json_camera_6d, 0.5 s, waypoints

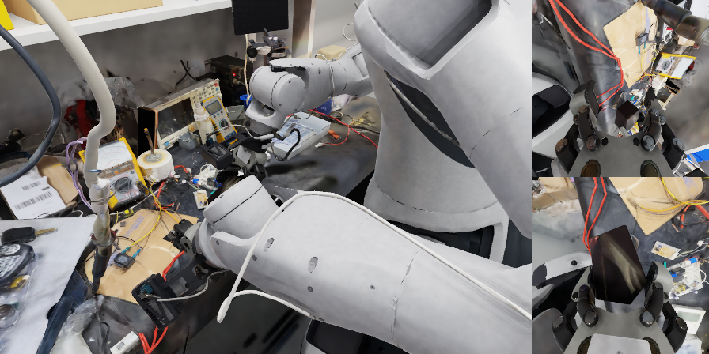R -70 36 724, -38 88 29, -63 -47 61, 91. L -145 142 572, -52 35 78, -60 -80 -5, 79. Camera 562, 0 -79 -61
{"right": {"position": [-0.070, 0.036, 0.724], "rotation": [-0.675, -0.051, -0.736, -0.633, -0.471, 0.614], "gripper": 0.091}, "left": {"position": [-0.145, 0.142, 0.572], "rotation": [-0.601, 0.493, -0.630, -0.603, -0.796, -0.047], "gripper": 0.079}}

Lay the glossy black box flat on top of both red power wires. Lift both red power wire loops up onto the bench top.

{"right": {"position": [-0.070, 0.036, 0.724], "rotation": [-0.675, -0.051, -0.736, -0.634, -0.470, 0.614], "gripper": 0.050}, "left": {"position": [-0.116, 0.177, 0.534], "rotation": [-0.624, 0.473, -0.621, -0.558, -0.827, -0.069], "gripper": 0.080}}
